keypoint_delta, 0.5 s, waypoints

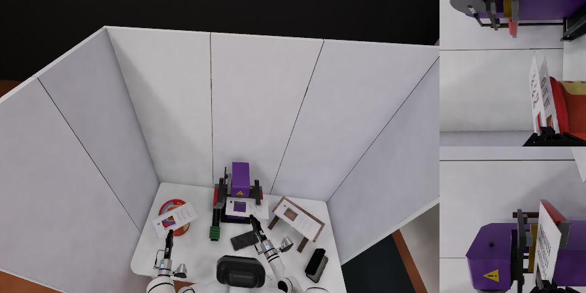R 176 1059 493, -38 0 92, 0 100 0, 2. L -242 1131 442, 1 -1 100, 0 100 1, 2. Camera 1319, 1 73 68, 100 -1 0

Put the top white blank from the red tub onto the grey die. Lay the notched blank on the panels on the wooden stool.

R592504455588506518587497518 L577428511544497495544506495
